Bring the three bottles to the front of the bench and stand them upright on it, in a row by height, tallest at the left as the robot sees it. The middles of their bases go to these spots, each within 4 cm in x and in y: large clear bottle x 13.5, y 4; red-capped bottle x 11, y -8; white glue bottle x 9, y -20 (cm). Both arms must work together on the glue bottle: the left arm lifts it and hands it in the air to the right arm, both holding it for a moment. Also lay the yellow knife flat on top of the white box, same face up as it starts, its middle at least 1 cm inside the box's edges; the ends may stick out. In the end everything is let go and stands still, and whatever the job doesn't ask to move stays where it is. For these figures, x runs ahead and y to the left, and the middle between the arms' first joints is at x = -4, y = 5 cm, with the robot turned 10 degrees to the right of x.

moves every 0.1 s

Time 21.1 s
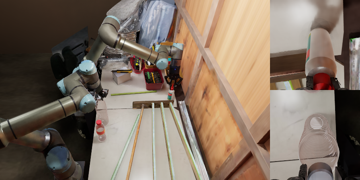C545 R446716441502597526400500506044 L569746494494588453599500488023

R500501500500500500525 L499442497
R501487500500500500512 L496431496
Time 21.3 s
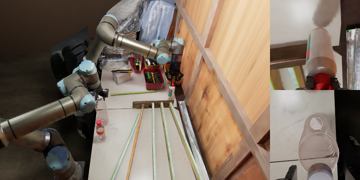C545 R446716441501597526400500506062 L569735494494588453599500488023

R502473500 L492427495
R513460496502497501500 L472438489500494500490
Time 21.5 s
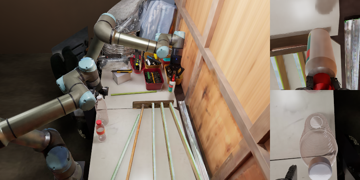C545 R446711441501597526400500505062 L567722493495588453599500488023

R523458491505493502500 L454453484500488500490
R542471483511484504507 L437478476500483500490
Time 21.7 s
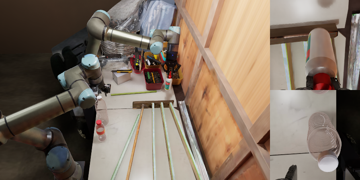C545 R451704439498596529400498500062 L557715489498588453600500497023

R553486479515477505507 L434492472500482500490
R564503475516475506511 L435503463500481500490
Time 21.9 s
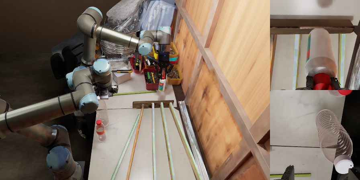C545 R461702435489592537401495484069 L545714484504588453600500509023

R566508475515476506500 L439502458500482500490
R566514474515477506509 L445502450500483500490
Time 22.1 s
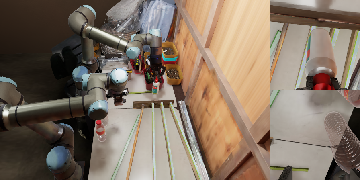C545 R470704431482589542404493473073 L537715479508588454598500517023

R565516474516476506505 L447502448500485500490
R564520474516476506509 L449503445500485500490
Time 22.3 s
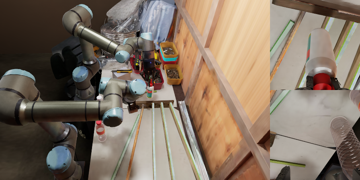C545 R484708425469582548411493455078 L525715467514588455596500529023

R563522474516476506505 L449503445500485500490
R558524476514478506508 L448503445500483500490
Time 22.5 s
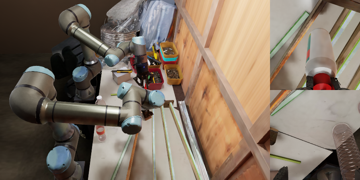C545 R496712420459576550419495441083 L515716457518588457592500539023

R553523478513480505500 L447503447500483500490
R541520483510484504505 L446503449500481500490
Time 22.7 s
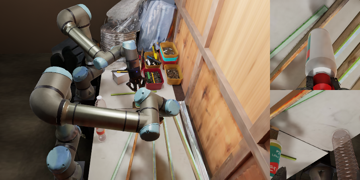C545 R505716416450570551427498432086 L505717448523589459587500549023

R533517486508487503500 L446503449500480500490
R518509493504493502500 L470502447500479500490
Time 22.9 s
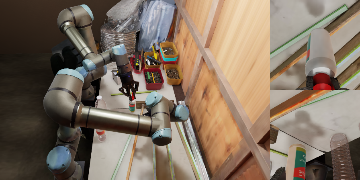C545 R510719414445567550433499426088 L496717439528589463580500560023

R508503496 L494501445500480500490
L518501455500484500490
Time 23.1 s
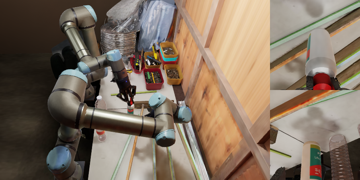C545 R511719414444566549433500425088 L496718429532589467572500569023

L521500466499489499490
L517500484500495499490
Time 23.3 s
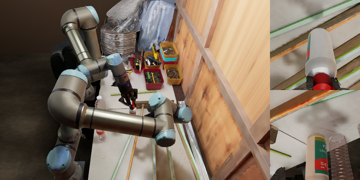C545 R511719414444566549433500425088 L500718424535588468568500573023

L507499493
hold
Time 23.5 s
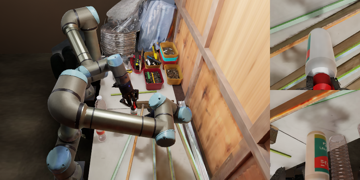C545 R511719413444566550433500425088 L501718423535588469567499574023

hold
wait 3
R494508506500500499495
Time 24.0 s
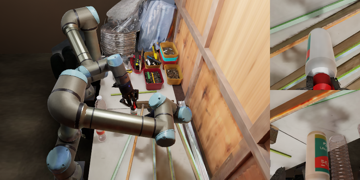C545 R511719413444567550433500425088 L501718423535588469567499574023

R488515511500500500495
R480524519500501500487
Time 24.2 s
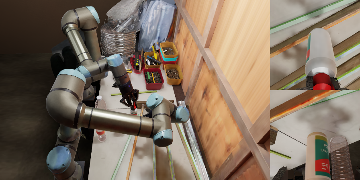C545 R508722416445567550433500425083 L501718423535588469567499574023

R477528522500501500491
R477528522500500500486
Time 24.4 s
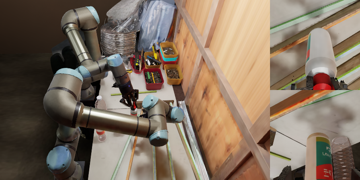C545 R504727420445567550433500426075 L501718423535588469567499574023

R480524519500500500494
R485517514500500501492
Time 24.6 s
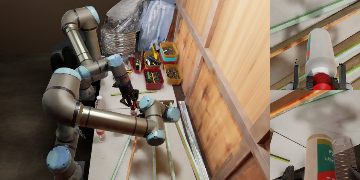C545 R501731423445567550433500426069 L501718423535588469567499574023

R488514511
R494507506500500500460
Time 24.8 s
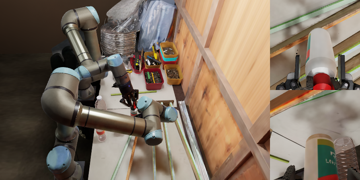C545 R499733425445567550433500426066 L501718423535588469567499574023

R497504503500500500460
R499500500500500500460
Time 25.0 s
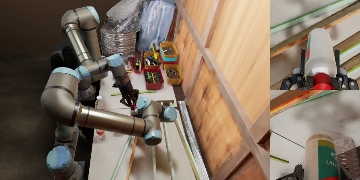C545 R499734425445567550433500426046 L501718423535588469567499574023

R499500500500500501460
R499501500500500501460
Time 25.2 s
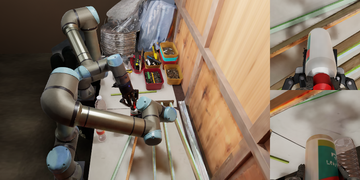C545 R499734425445567550433500426042 L501718423535588469567499574023

R499501501500500500460
R500501501500500500460
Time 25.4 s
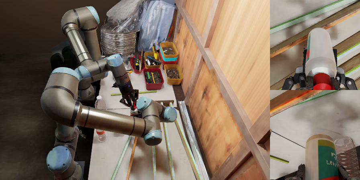C545 R499734425445567550433500426042 L501718423535588469567499574023

hold
hold
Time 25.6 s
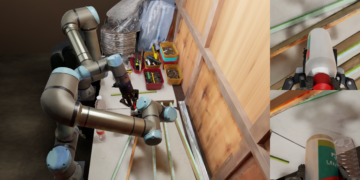C545 R499734425445567550433500426042 L501718423535588469567499574023

hold
hold
L500500500499500500540
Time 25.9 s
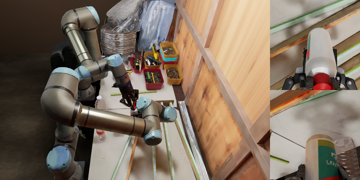C545 R499734425445567550433500426042 L501718423535588469567499574023

L500500500499500500540
L500500500499500500540
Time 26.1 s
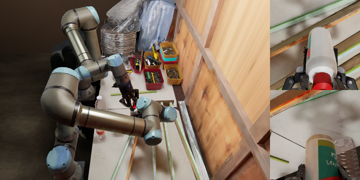C545 R499734425445567550433500426042 L501718423535588468567500574039

L500501500500499501529
L497490503500499500517
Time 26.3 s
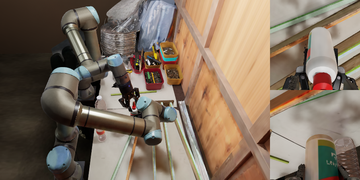C545 R499734425445567550433500426042 L501718423535588468567500574060

L495479505500500500505
L492463511
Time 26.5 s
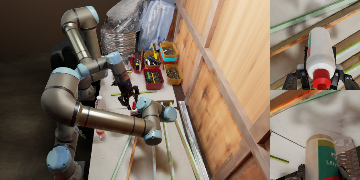C545 R499734425445567550433500426042 L499713424535588468567500574062

L492456514
R491502491500499500490 L496454522
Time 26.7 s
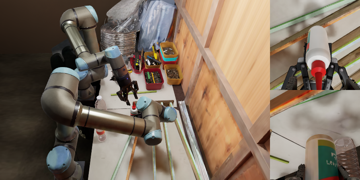C545 R499734425445567550433500426042 L498705427535588468567500574062

R482503483 L500457526
R470506470500497500490 L504467526
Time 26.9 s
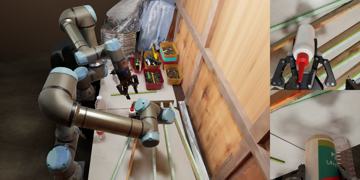C545 R495735421444567549434500425042 L498698432535588468567500574062

R465506465500496500490 L504473522
R458508457500494500490 L503487513
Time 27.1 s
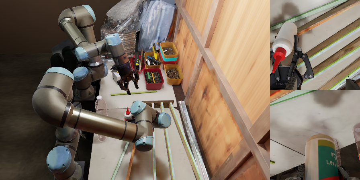C545 R488736415443567548436500423042 L499694435535588468567500574062

R454509454500494500490 L501493506
R451510451500494500490
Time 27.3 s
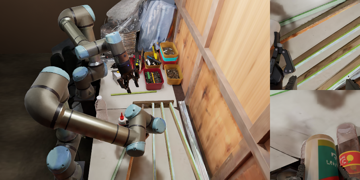C545 R480738407441566545439500421042 L499693436535588468567500574062

R451510451500495499490
R452512452500495499490
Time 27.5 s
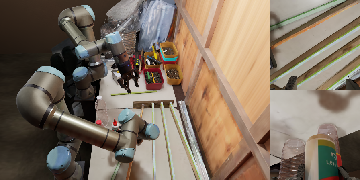C545 R471740398440567544442500419042 L499693436535588468567500574062

R452515453500495499490
R454525458500495500490
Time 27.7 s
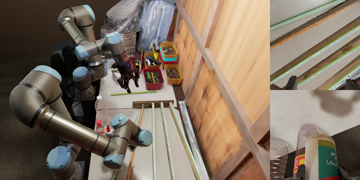C545 R464742392439567542444500417042 L499693436535588468567500574062

R456533462500495500490
R468543475500497500490
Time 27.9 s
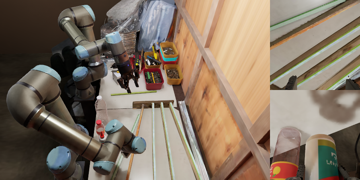C545 R454750383437567540446500416042 L499693436535588468567500574062

R477546486
R487540495
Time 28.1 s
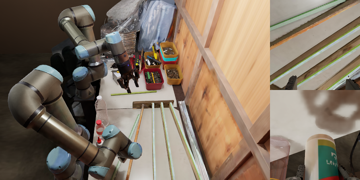C545 R451758381437567540447500415042 L499693436535588468567500574062

R490533497
R495523498
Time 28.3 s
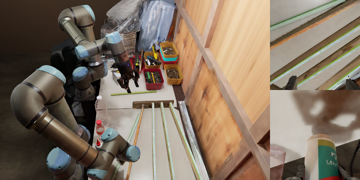C545 R449763381437567540447500415042 L499693436535588468567500574062

R497520499
R500512499
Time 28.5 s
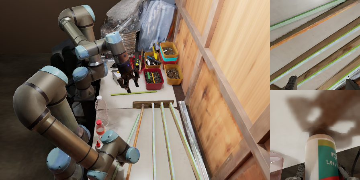C545 R449766381437567540447500415042 L499693436535588468567500574062

R500508499
R500503500
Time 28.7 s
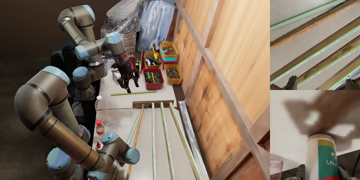C545 R449767381437567540447500415042 L499693436535588468567500574062

hold
hold
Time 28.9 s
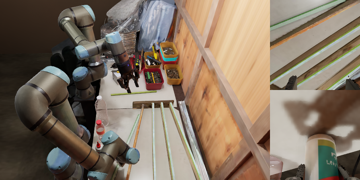C545 R449768381437567540447500415042 L499693436535588468567500574062

hold
hold
R499500499500500500539
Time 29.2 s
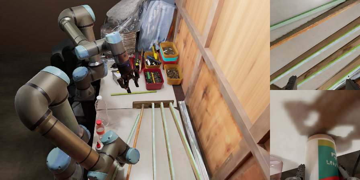C545 R449768381437567540447500415042 L499693436535588468567500574062

R500500499500500500539
R500500499500500500539
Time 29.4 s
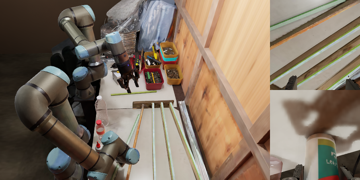C545 R449768381437567540447500415055 L499693436535588468567500574062

R500500500500500500532
R506494496500500500518
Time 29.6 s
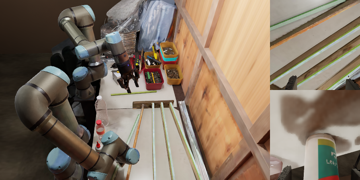C545 R449768381437567540447500415078 L499693436535588468567500574062

R513487492500500500505
R522477486
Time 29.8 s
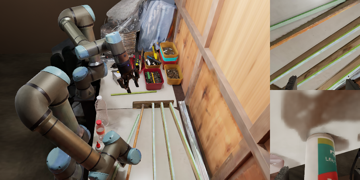C545 R451765379437567540447500415080 L499693436535588468567500574062

R525473484
R528471483
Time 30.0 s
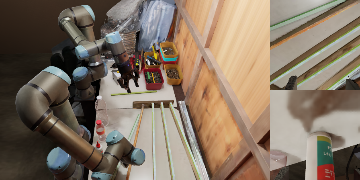C545 R456760376437567540447500415080 L499693436535588468567500574062

R527472484
R523476486
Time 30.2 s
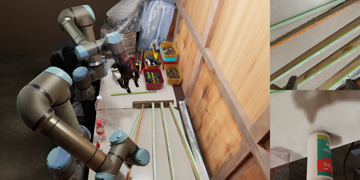C545 R461755373437567540447500415080 L499693436535588468567500574062

R519480488
R510490493
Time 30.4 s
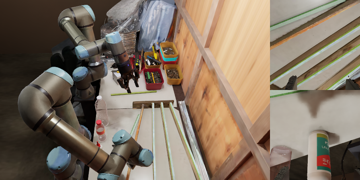C545 R463752372437567540447500415080 L499693436535588468567500574062

R505496496
hold
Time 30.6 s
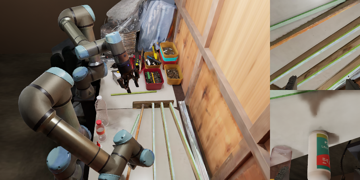C545 R464751371437567540447500415080 L499693436535588468567500574062

hold
hold
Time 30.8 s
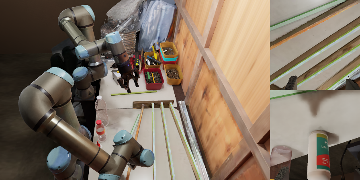C545 R464751371437567540447500415080 L499693436535588468567500574062

hold
hold
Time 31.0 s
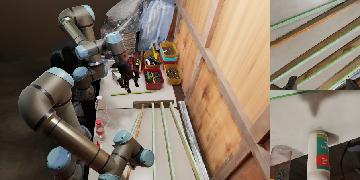C545 R464751371437567540447500415080 L499693436535588468567500574062

hold
hold
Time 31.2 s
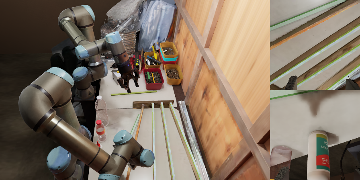C545 R464751371437567540447500415080 L499693436535588468567500574062

hold
hold
